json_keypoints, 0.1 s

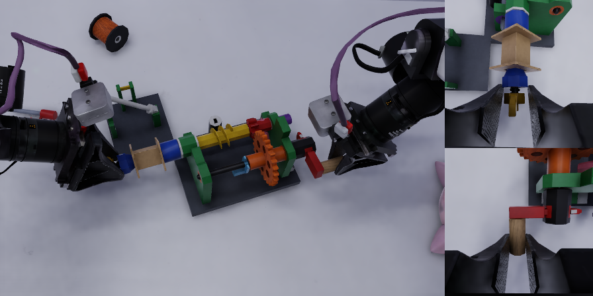R 306 -199 93, -22 60 -77, 95 32 -2, 18. L 302 138 93, 20 -84 -50, -93 -32 17, 30. Camera 3 12 706, 47 -5 -88, -1 -100 5
{"right": {"points": [331.4, -272.0, 185.3, 287.8, -205.4, 93.5, 323.4, -193.6, 92.9]}, "left": {"points": [278.7, 238.9, 152.7, 278.9, 129.7, 96.9, 325.5, 145.6, 88.5]}}

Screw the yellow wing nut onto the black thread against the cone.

{"right": {"points": [332.2, -271.4, 184.7, 297.5, -201.9, 92.7, 316.5, -195.6, 92.5]}, "left": {"points": [280.0, 235.9, 150.6, 282.9, 128.4, 92.6, 324.9, 143.0, 85.2]}}
